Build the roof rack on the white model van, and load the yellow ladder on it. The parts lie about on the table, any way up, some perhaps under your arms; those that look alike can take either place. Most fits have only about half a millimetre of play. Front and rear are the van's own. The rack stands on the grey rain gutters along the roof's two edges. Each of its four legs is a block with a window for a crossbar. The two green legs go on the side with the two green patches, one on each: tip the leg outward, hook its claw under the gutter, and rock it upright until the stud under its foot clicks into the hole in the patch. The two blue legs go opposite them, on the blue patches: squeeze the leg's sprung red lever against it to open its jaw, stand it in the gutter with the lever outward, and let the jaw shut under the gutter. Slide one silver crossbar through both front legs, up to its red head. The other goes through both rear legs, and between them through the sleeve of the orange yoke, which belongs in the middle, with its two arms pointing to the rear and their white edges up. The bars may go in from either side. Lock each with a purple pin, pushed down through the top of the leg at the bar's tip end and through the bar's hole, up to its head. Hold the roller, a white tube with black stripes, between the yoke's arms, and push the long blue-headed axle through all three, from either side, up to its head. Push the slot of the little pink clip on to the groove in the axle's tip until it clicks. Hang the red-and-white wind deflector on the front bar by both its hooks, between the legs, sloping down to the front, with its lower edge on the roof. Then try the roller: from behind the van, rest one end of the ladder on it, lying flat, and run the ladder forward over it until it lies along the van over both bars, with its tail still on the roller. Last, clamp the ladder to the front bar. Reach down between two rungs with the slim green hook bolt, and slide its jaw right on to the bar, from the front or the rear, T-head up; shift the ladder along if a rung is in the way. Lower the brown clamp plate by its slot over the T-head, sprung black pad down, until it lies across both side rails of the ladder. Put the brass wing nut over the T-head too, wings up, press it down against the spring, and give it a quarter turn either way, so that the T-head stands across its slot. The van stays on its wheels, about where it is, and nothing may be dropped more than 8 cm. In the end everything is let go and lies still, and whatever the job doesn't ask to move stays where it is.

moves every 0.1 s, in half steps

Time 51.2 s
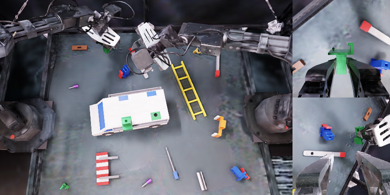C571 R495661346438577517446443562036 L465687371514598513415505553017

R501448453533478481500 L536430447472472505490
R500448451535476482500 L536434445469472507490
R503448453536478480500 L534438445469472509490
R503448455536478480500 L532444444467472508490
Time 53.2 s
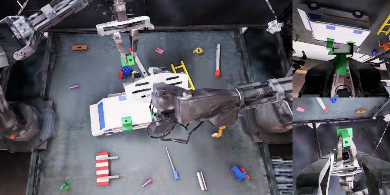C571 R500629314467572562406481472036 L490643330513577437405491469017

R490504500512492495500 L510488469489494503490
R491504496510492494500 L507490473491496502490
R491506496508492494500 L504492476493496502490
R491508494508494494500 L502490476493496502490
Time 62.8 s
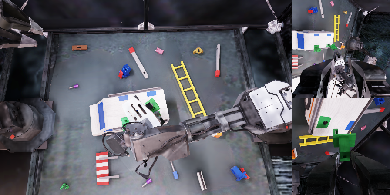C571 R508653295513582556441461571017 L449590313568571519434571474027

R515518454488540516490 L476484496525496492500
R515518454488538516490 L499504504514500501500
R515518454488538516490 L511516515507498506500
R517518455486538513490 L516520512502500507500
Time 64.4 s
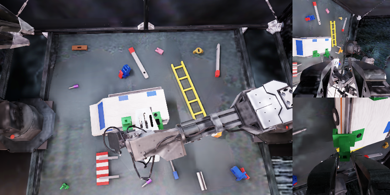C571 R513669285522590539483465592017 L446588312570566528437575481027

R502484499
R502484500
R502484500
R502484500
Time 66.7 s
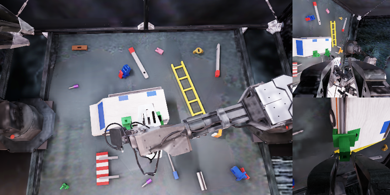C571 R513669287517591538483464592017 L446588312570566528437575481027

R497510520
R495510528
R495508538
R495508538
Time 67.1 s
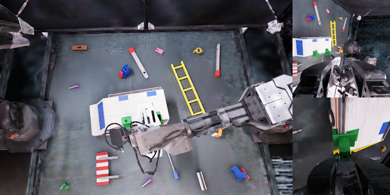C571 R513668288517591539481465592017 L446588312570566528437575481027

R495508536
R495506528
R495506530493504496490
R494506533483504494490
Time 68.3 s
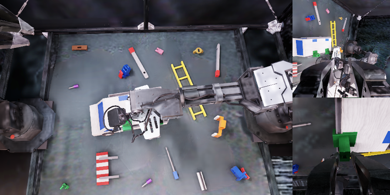C571 R512668293522597508480497598017 L446588312570566528437575481027

R493512519486504497490
R494514515495504497490
R497512514
R497514514
R497514514
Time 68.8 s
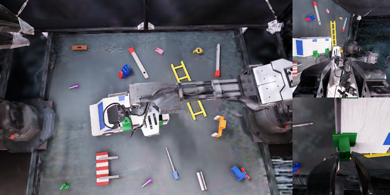C571 R512668293523597504480501598017 L446588312570566528437575481027

R496514516
R497512512
R497512512
R497514514
R495512513
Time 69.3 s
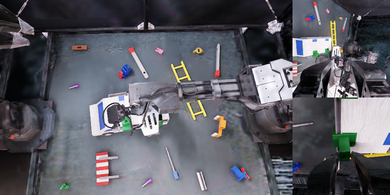C571 R512668293523597503481501598017 L446588312570566528437575481027

R497512512
R497512512
R499512512
R498506508500500498490
R500502502
R500504502500498498514
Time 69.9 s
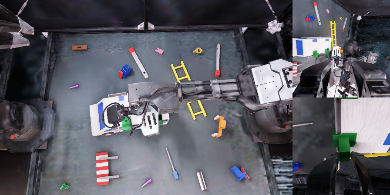C571 R512668293524597503481501598018 L446588312570566528437575481027

R499504504500498500510
R500504502500500500508
R499502496
R499502494
R499502494
R498494493
R496486493
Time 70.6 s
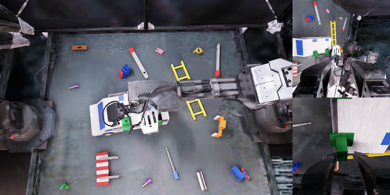C571 R512668294524597503481501598027 L446588312570566528437575481027

R487458493
R482434491
R487448493
R496474493
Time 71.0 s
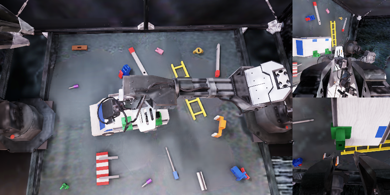C571 R510660294524597504481501598027 L446588312570566528437575481027

R498492491
R498496491
R498498491
R498496491
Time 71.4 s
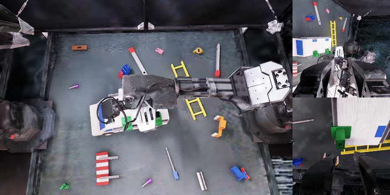C571 R510660294524597504481501598027 L446588312570566528437575481027

R498498491
R499500494
R499500496
R501500496
hold
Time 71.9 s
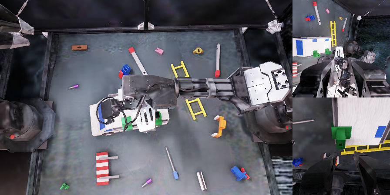C571 R509659294524597503481501598027 L446588312570566528437575481027

hold
hold
hold
hold
R507476496498494500534
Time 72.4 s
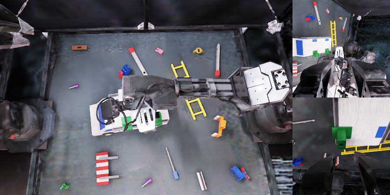C571 R509660294523597503481501598027 L446588312570566528437575481027

R515454491496488501534
R529456482490476506521
R541466477483468510500
R550484471481462512500
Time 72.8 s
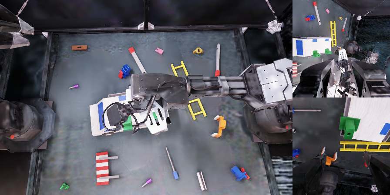C571 R515655291522598500465508593060 L446588312570566528437575481027

R554496472479462509500
R555502470479462509500
R557506471480462507500
R556510473480462507500
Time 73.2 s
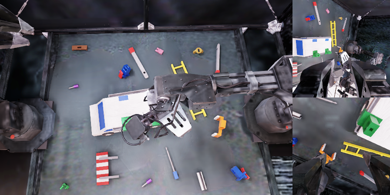C571 R524655286518598492442517580061 L446588312570566528437575481027

R555512470480462507500
R554516472480462507500
R555516470480462507500
R555518470480462507500
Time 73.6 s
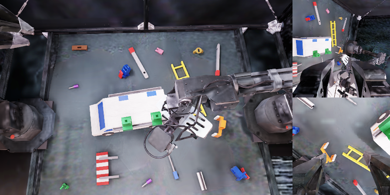C571 R533657282516598485425522563061 L446588312570566528437575481027

R555520468480462507500
R555524468480462505500
R555526470480462505500
R557528471480462505500
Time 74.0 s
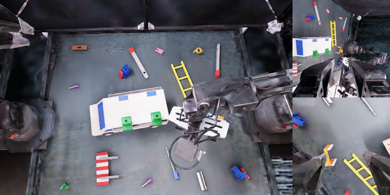C571 R543661276516596477410523536061 L446588312570566528437575481027

R557528471478462505500
R557532469479462503500
R557532469481462503500
R557536469481462503500
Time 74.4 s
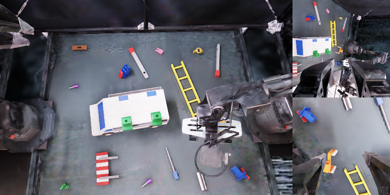C571 R553666271518593469403522508061 L446588312570566528437575481027

R557536469479462503500
R557538471479464503500
R559540469481464503500
R559542469481462502500
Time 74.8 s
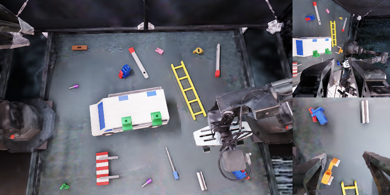C571 R562671266522590463403516481061 L446588312570566528437575481027

R559542469479462501500
R559546471479462501500
R559546471481464502500
R561550472482464500500
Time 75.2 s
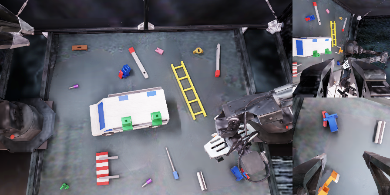C571 R571678261528586458411507456061 L446588312570566528437575481027

R559546471482466500500
R542536481488476499500
R532536485493486496500
R525540490495492495500
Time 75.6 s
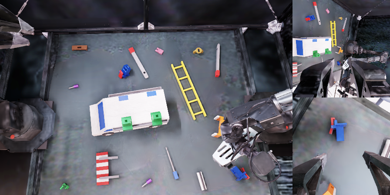C571 R577683257532584456418500442061 L446588312570566528437575481027

R525542490498494493500
R523538491498494493500
R520532495499496494500
R518528494499498494500
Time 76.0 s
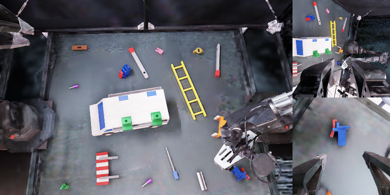C571 R579687256533583456421499439061 L446588312570566528437575481027

R517526496499498494500
R519526497500496492500
R519526497500496492500
R517524498499498494500
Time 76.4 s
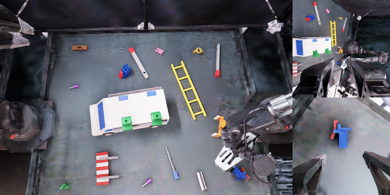C571 R581690255533583456422498437061 L446588312570566528437575481027

R515518499500500492500
R512514501500500492500
R514512501502500492500
R512510501502500492500
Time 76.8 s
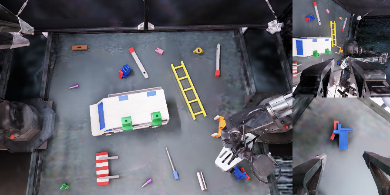C571 R581691255534583455423497437061 L446588312570566528437575481027

R512510503502502492500
R512510503502502492500
R508508502501502494500
R504504501
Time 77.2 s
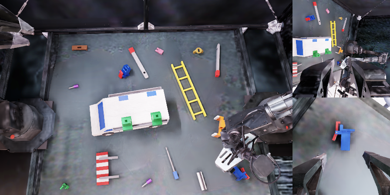C571 R582692255536582456423499436061 L446588312570566528437575481027

R504502501
hold
hold
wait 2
R509514490500504500500
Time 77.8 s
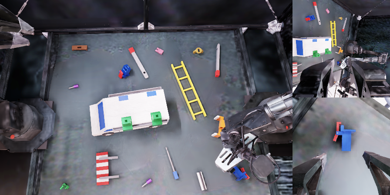C571 R582692255536582456422500437061 L446588312570566528437575481027

R516526483500508500500
R519530480498508500500
R517528482498506501500
R511518490
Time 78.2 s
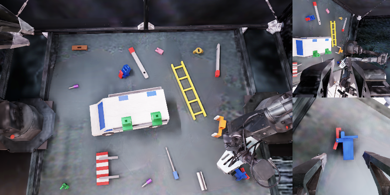C571 R585697252534582453419500442061 L446588312570566528437575481027

R506514491
R506514491
R506514491
R506514491
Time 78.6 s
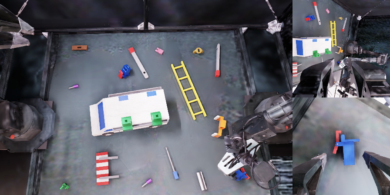C571 R586699250534582453418500442061 L446588312570566528437575481027

R506514491
R506516491
R506512493
R503506497
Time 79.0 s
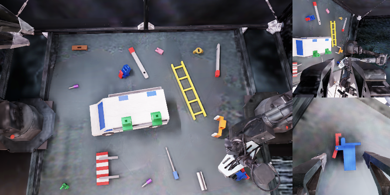C571 R587701249534581453418500442061 L446588312570566528437575481027

hold
hold
hold
R500500500500498502460
R502500500500498500460
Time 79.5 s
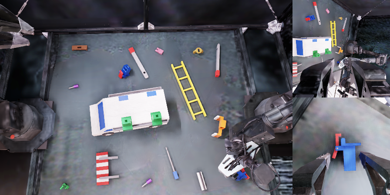C571 R587702249534582453419500442047 L446588312570566528437575481027

R500500500500500500460
R500500500500500500470
R500500498500500500470
R500500500502500500470
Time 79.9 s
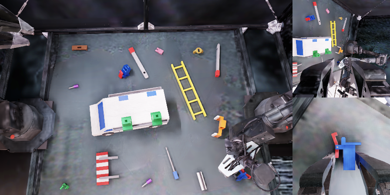C571 R587702249534582453419500442030 L446588312570566528437575481027

hold
hold
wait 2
R496472501
R494442501500500502490
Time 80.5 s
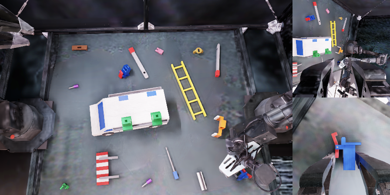C571 R588700249534582454419501442030 L446588312570566528437575481027

R459428508502500519490
R423430518504502536490
R409448527506504541490
R404460530508506541490
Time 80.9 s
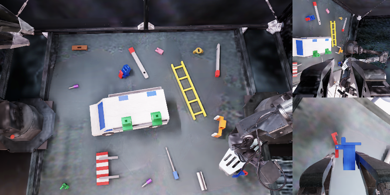C571 R580691252522588457420491441030 L446588312570566528437575481027

R419470527506506532490
R421470528507506531490
R416468533508508533490
R418468531508508533490
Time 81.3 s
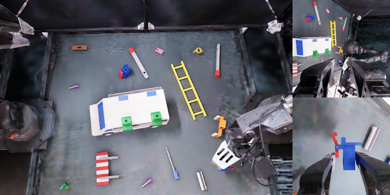C571 R567687258503593463422479441030 L446588312570566528437575481027

R417464535508508533490
R417460537508508533490
R417458537508508533490
R420456540508508533490
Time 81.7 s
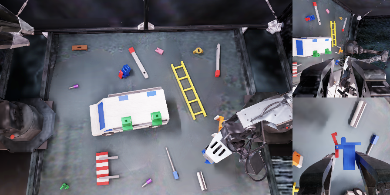C571 R555683264486594469425469441030 L446588312570566528437575481027

R420452542510508533490
R419452544510508533490
R421448544510508533490
R421444546510508533490
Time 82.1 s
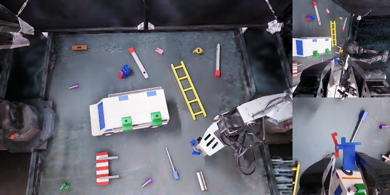C571 R544677271469592476430461441030 L446588312570566528437575481027

R423442547510508533490
R416430558513508538490
R408420566518510544490
R406410574520510546490
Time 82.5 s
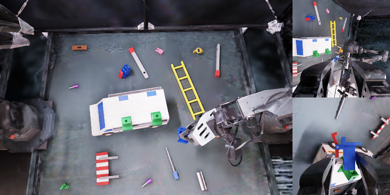C571 R531668280450586487436454438030 L446588312570566528437575481027

R408404574522508546490
R413400577523506547490
R417396578523506547490
R425394578524504545490
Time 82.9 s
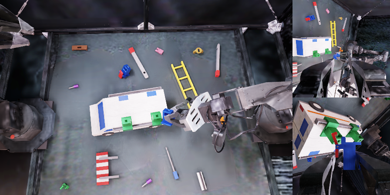C571 R518655292431572499447449432030 L446588312570566528437575481027

R429390577526504546490
R436390575528502544490
R441390572531498543490
R447396571534496539490
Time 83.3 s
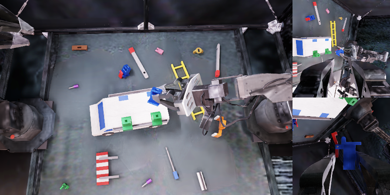C571 R508640304416554510459450424030 L446588312570566528437575481027

R454402569536496538490
R460412562537492534490
R464420555540488530490
R470436548541484525490
